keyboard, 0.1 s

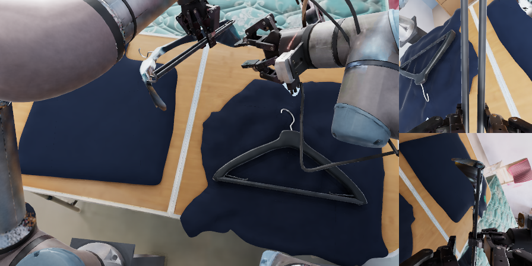R 74 501 403, -66 62 43, -36 -76 54, 44. L -10 608 530, 29 81 -51, -77 52 38, 30. Camera 782, -5 92 40, 100 5 0

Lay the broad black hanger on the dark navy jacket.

R> d18 r1 s12 q1 L> a24 s10 i2 e5 l1 x30
